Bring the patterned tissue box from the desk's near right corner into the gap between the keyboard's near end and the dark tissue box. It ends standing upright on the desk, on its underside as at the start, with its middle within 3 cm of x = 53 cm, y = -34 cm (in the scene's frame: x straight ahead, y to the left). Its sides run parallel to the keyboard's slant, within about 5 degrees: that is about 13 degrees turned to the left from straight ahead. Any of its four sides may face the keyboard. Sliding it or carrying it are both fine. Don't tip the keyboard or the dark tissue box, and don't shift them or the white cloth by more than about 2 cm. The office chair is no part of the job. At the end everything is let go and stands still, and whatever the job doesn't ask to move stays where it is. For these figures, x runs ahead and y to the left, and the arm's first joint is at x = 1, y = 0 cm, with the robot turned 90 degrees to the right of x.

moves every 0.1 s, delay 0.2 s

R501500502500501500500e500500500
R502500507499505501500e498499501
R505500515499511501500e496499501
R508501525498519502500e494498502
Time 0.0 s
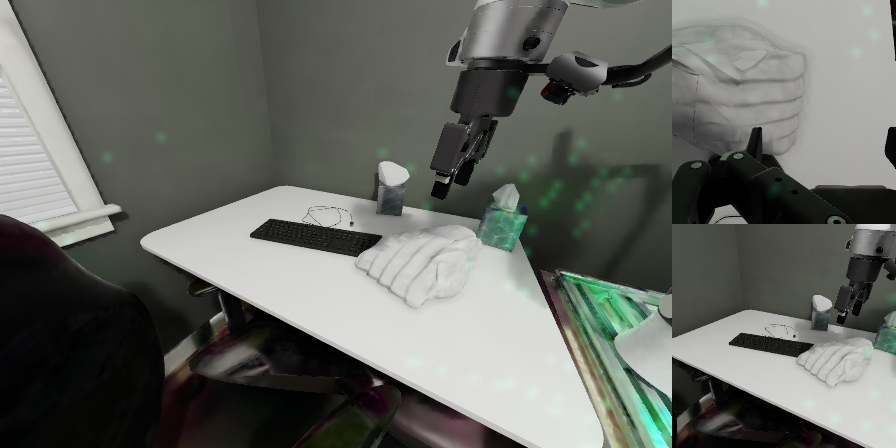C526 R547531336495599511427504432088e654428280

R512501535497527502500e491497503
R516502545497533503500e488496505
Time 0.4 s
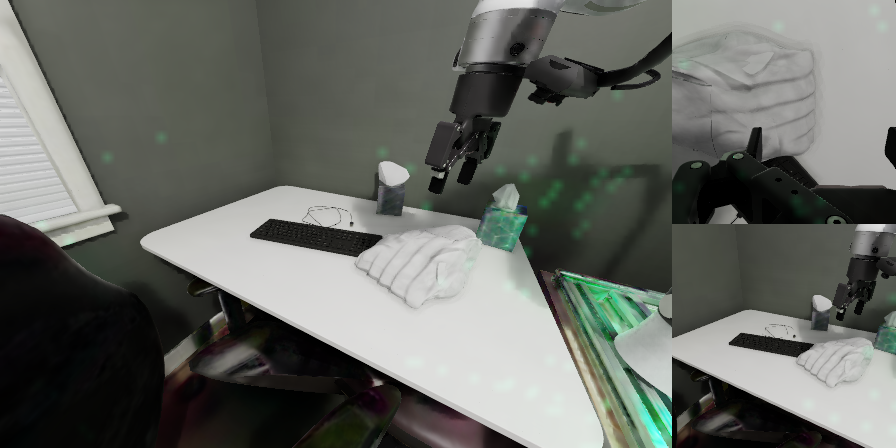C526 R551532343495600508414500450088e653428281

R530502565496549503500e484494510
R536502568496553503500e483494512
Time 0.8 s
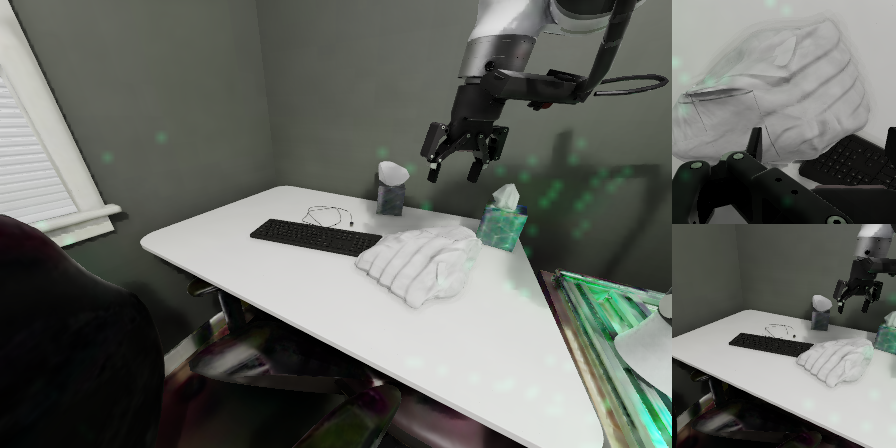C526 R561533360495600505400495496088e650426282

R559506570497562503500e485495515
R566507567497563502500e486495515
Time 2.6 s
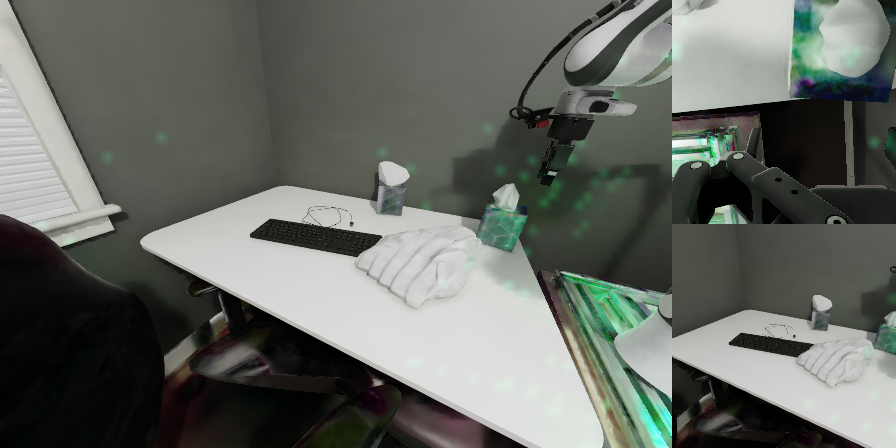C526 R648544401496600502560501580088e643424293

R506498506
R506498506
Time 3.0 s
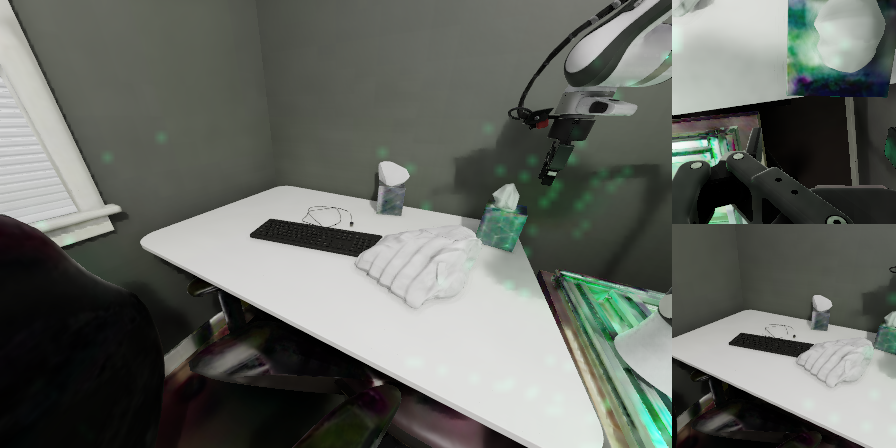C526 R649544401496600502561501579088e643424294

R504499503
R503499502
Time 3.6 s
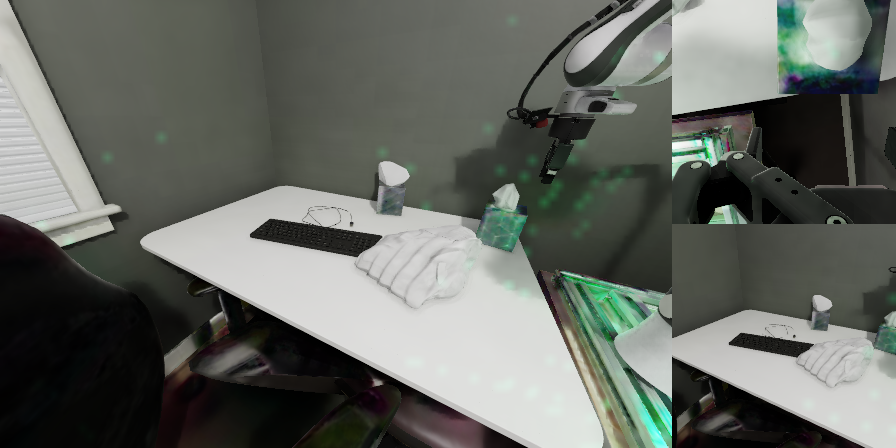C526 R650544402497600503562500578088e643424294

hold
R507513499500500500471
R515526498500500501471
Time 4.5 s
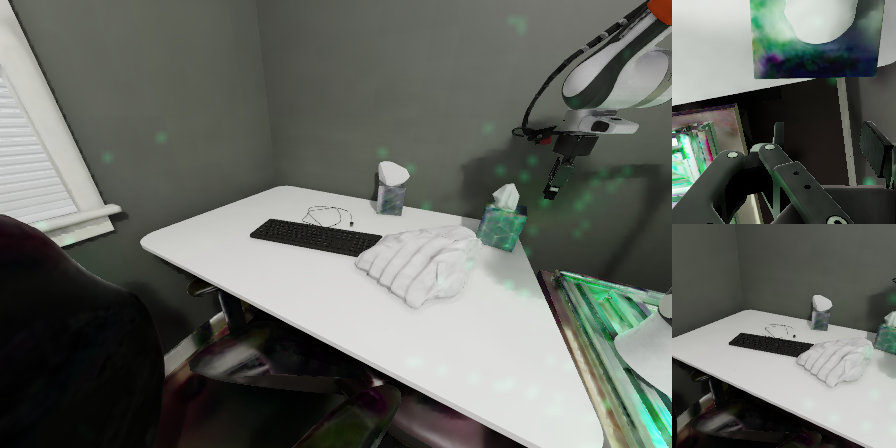C526 R659557402498600503564499577059e642424304

R498543499500498503500
R496546499502498503500
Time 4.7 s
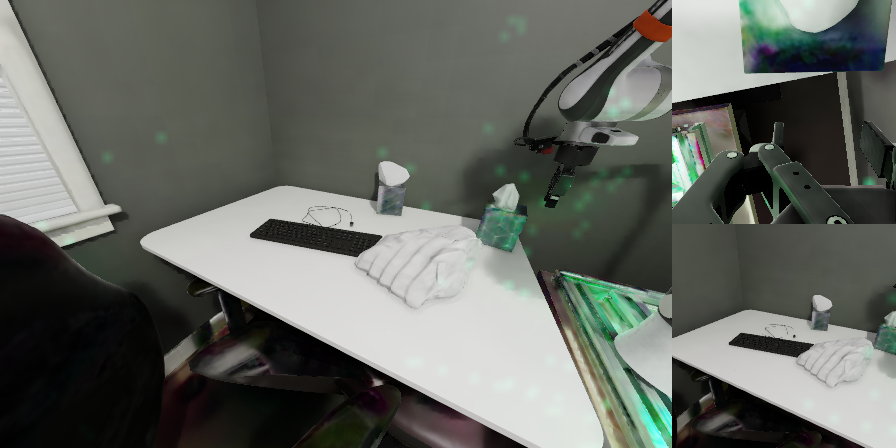C526 R661563402497600503564499577059e640424310

R495546500504498504500
R496537499503498503500
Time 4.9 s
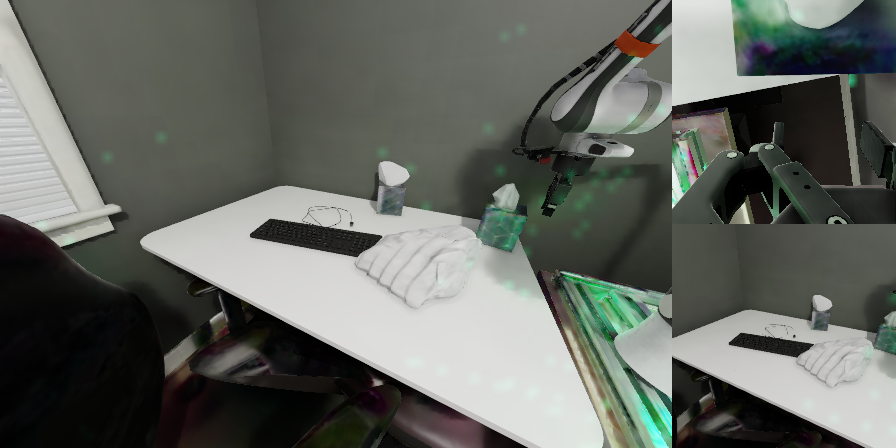C526 R661569402496600504564500577059e638425317

R496533499507497506500
R494529501511497510500
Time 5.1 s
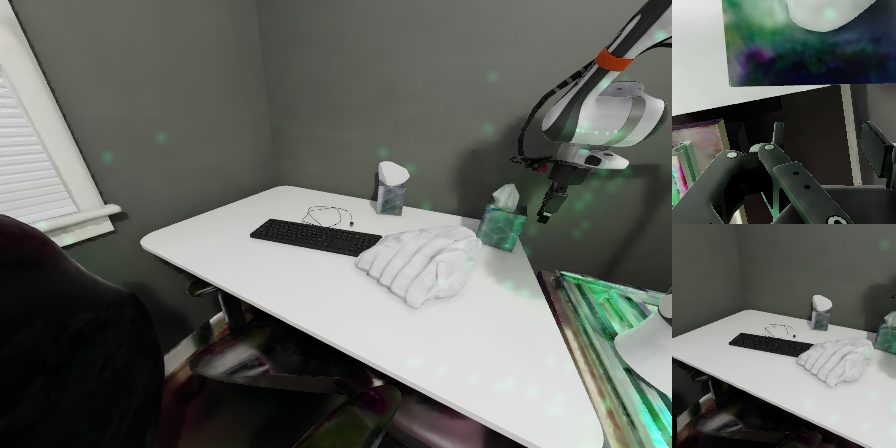C526 R661575402494600506564500577059e635427323

R494520501510497509500
R497519501511497509500
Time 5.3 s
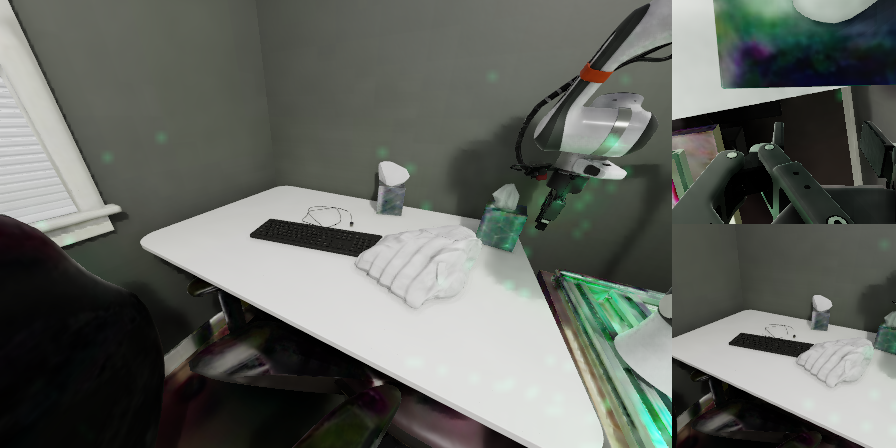C526 R660580402490599509564499577059e633428327

R497517504512498509500
R496516506511498508500
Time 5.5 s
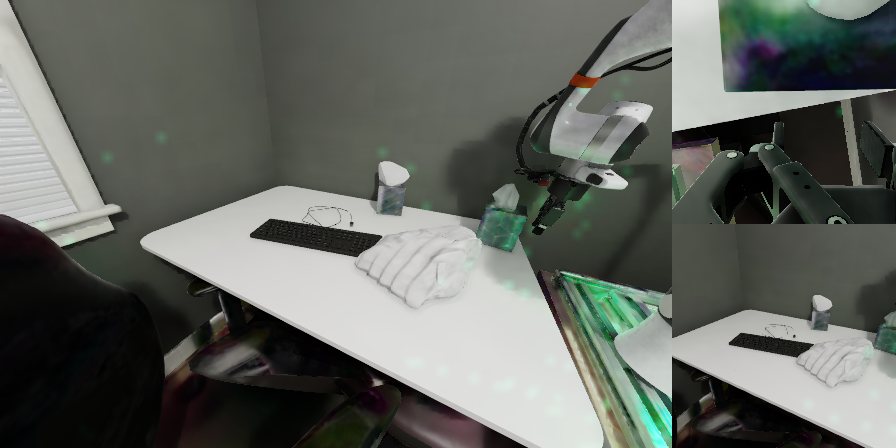C526 R660583401486598514564498577059e632430331

R496512506509498506500
R493510507507498506500
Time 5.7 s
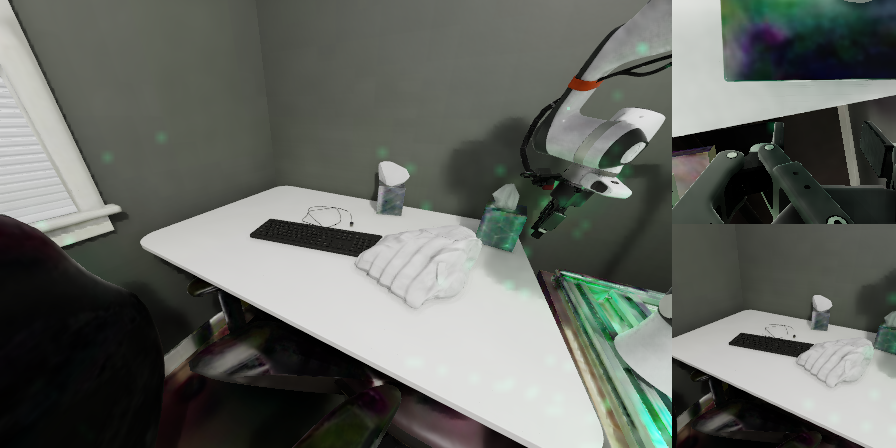C526 R660585401482596520564496577059e633431333

R490508509507498507500
R488507509507498507500
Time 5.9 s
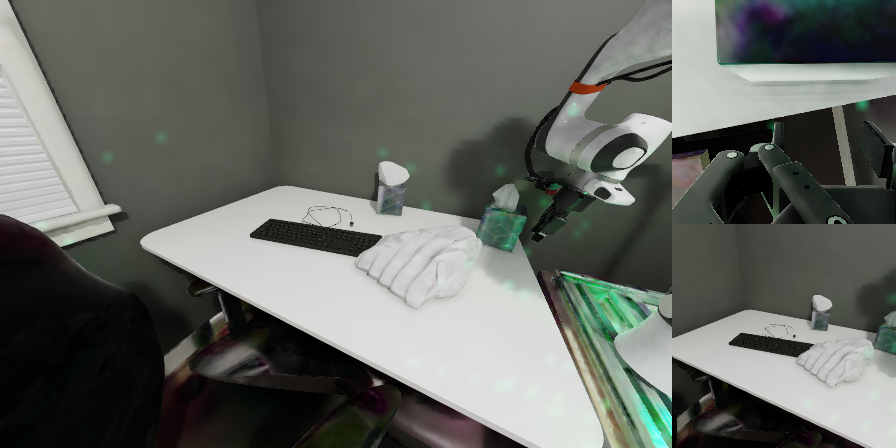C526 R660587401481596522564495577059e633432336

R489507509507498507500
R489507509507498507500
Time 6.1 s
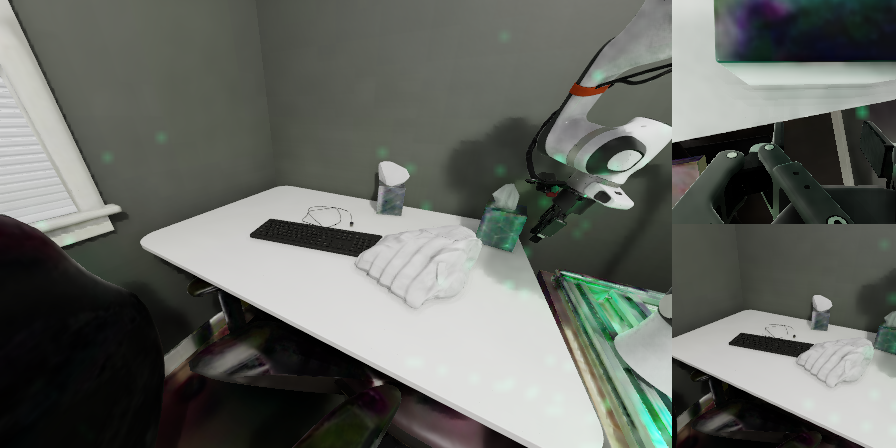C526 R659588402479595525563494577059e633433337

R490506508506498506500
R492503507505498505500
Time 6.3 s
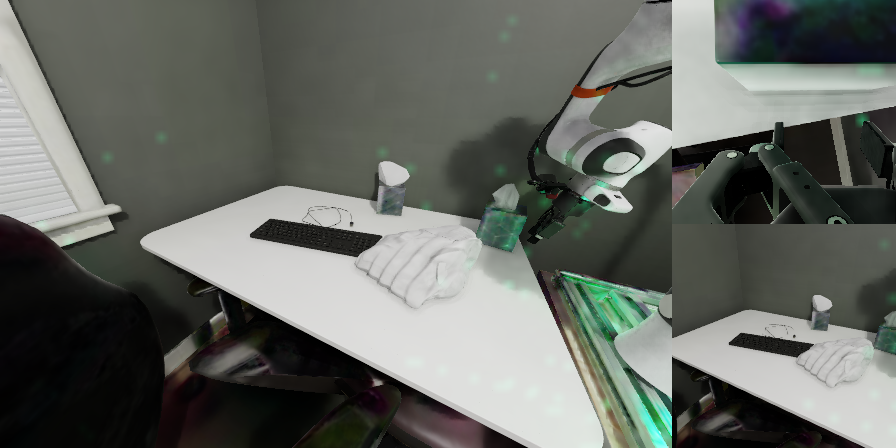C526 R659590402476593527563494577059e633433338

R493501506503499504500
R493499506503499503500
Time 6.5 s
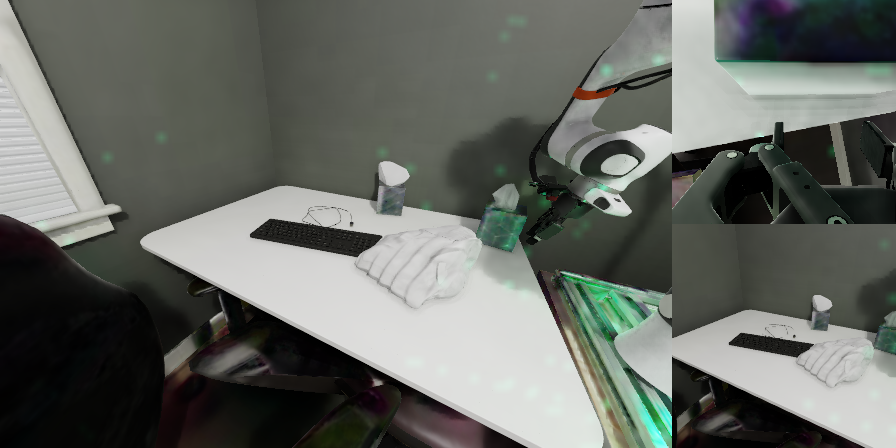C526 R658591403475593528563494578059e634434339

R492499506503499503500
R492499505503499503500
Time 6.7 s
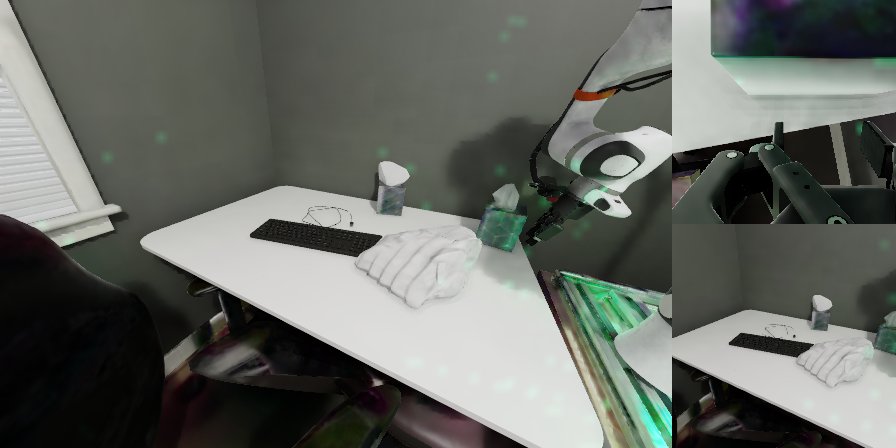C526 R659591403475593528563494578059e634434340

R494499504502500502500
R497499502
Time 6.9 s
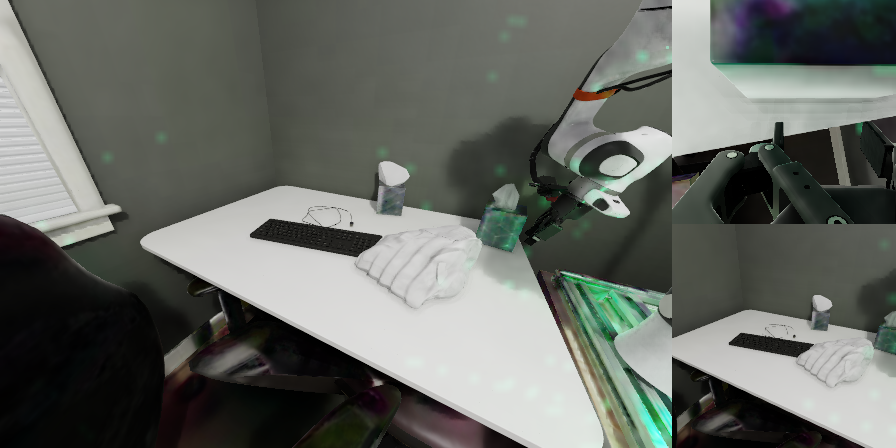C526 R657591404473592529562494578059e634434340

hold
hold
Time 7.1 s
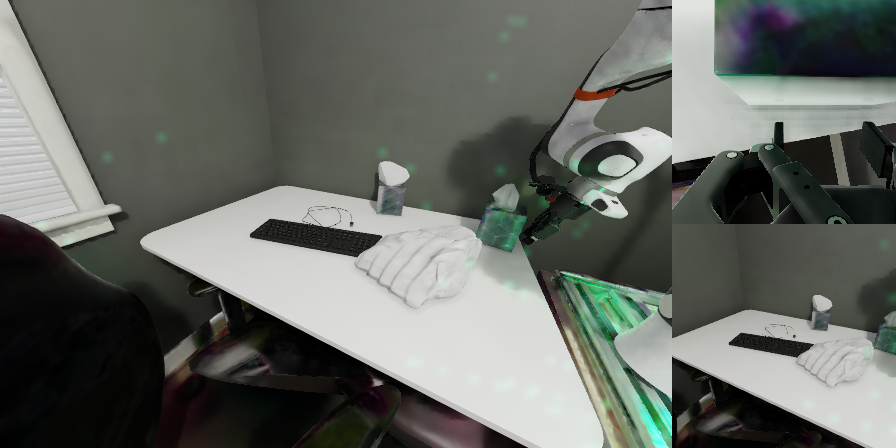C526 R657591404473591530563493578059e634434340

hold
hold
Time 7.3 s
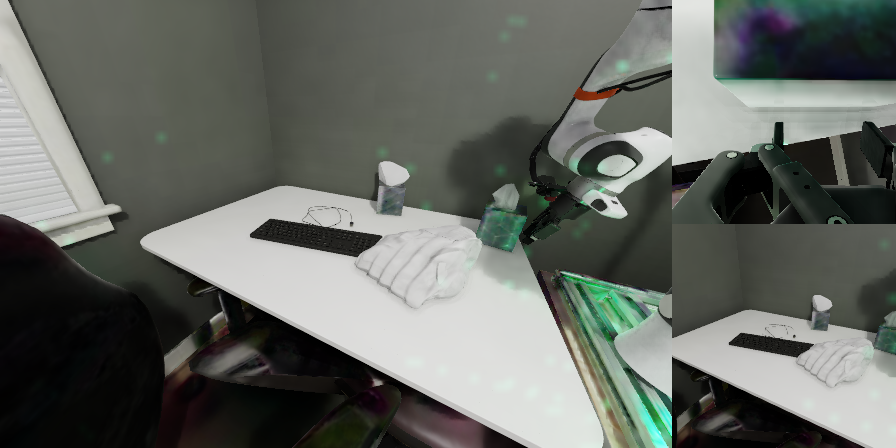C526 R656591404472591530563493578059e634434340

R496499504501499500500
R492499508
R489499513502496499500
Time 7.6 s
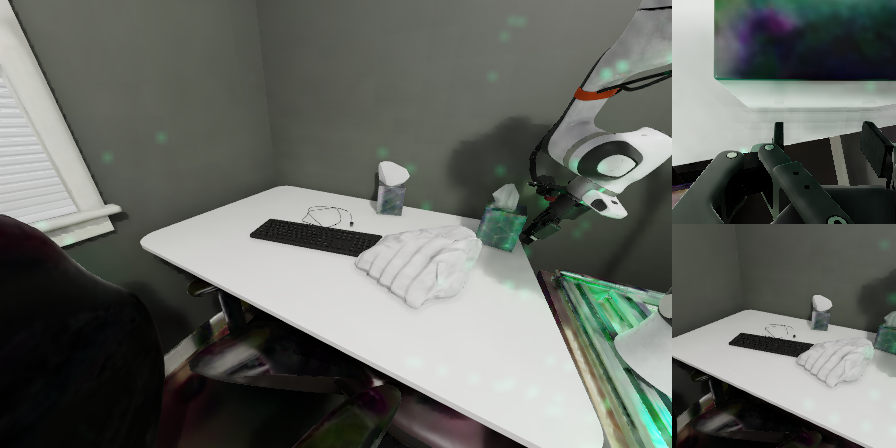C526 R656590405472591530563493578059e634434340

R488500515503494498500
R487501517503492497500
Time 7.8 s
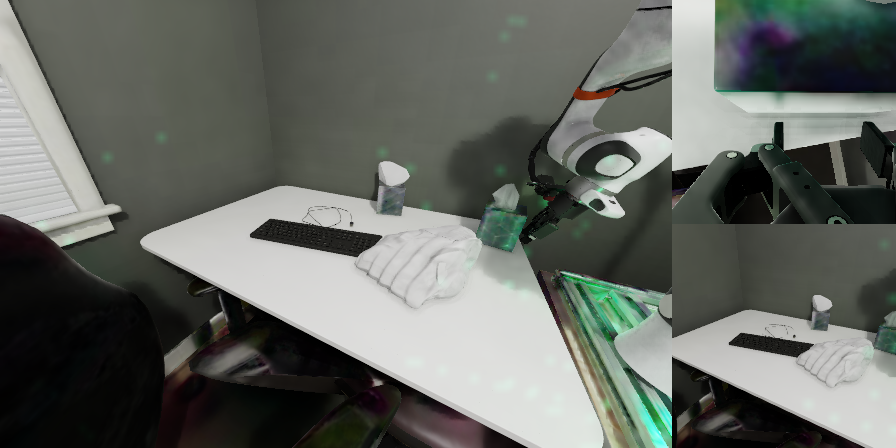C526 R655590406472591531562493578059e634434340

R486502518503490497500
R483503520504489496500
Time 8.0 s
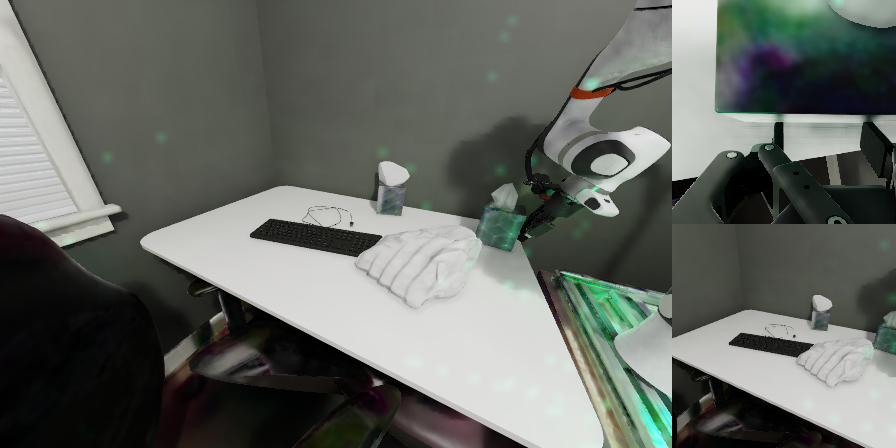C526 R653590409471590532559490580059e633435340

R480503521505488495500
R476503523505486495500
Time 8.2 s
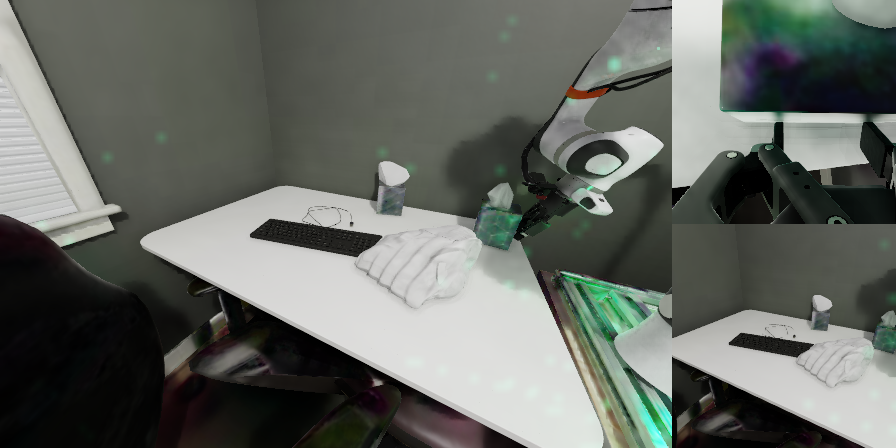C526 R651589411470590532554488583059e633435341

R474504524506485494500
R470504525504483495500
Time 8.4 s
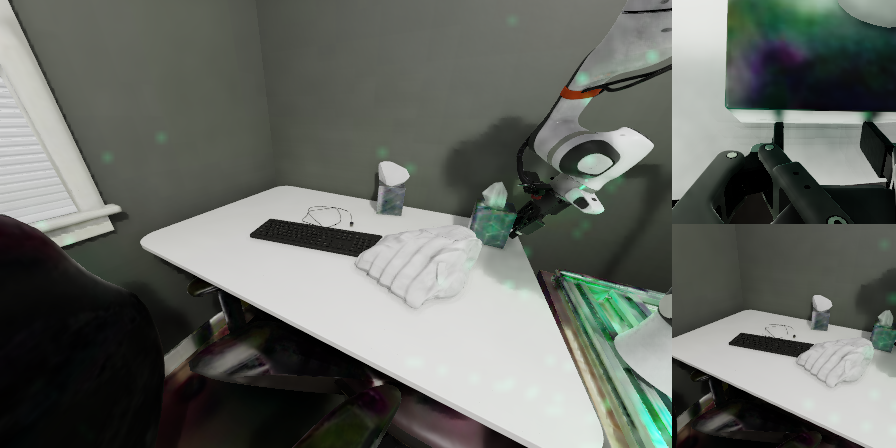C526 R648589415469589534548484586059e632436342

R468504524502483496500
R464504522501483497500
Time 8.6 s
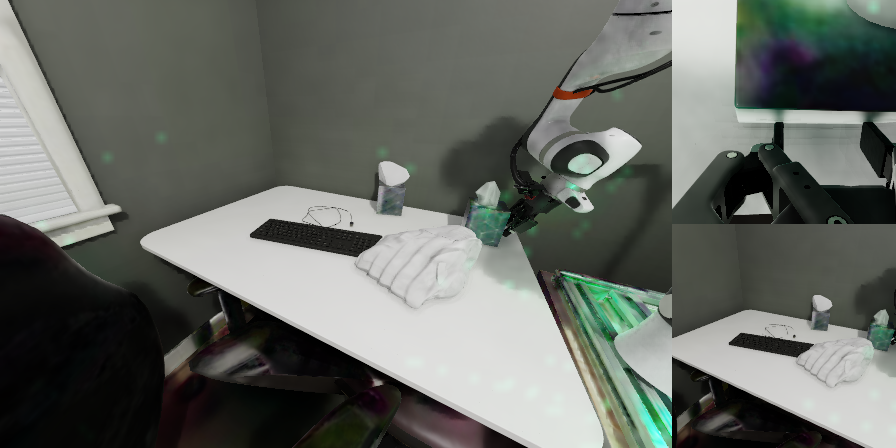C526 R643589419468588534541480589059e630437344

R462504519499483497500
R460504516499484498500
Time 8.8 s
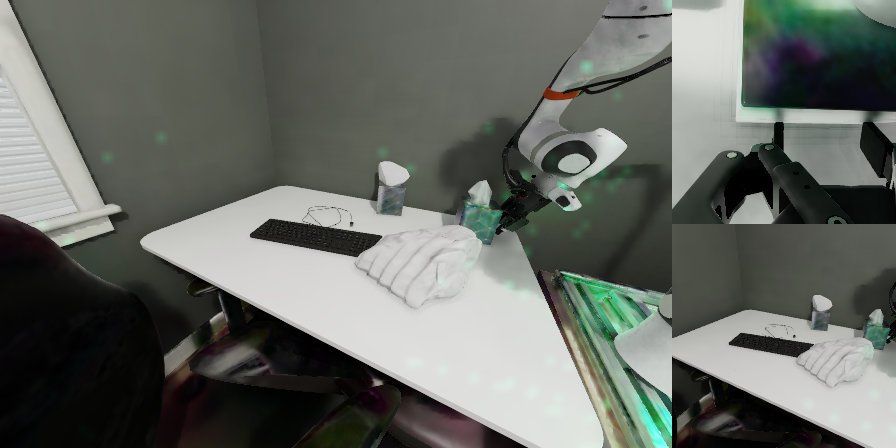C526 R638589423466588533534478592059e629437345

R458504513498485498500
R457504510498488498500
